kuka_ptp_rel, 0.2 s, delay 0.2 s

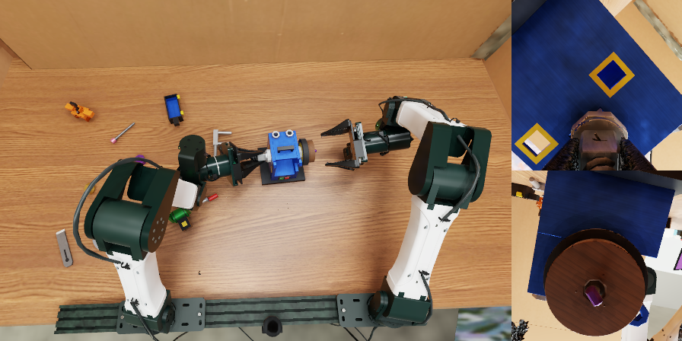R joints -10 140 98 -89 -72 35, 385 -161 103, -3 97 -25, -97 -8 -22, 72. L joints -14 121 42 59 58 -119, 373 18 88, 30 -94 -18, 72 9 69, 18. Camera 62 39 785, 37 -2 -93, -3 -100 1

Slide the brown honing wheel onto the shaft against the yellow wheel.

R: PTP_REL {A1 -0.03, A2 0.08, A3 0.17, A4 -0.16, A5 0.04, A6 -0.13}
R: GRIP(73.2)
L: GRIP(7.4)
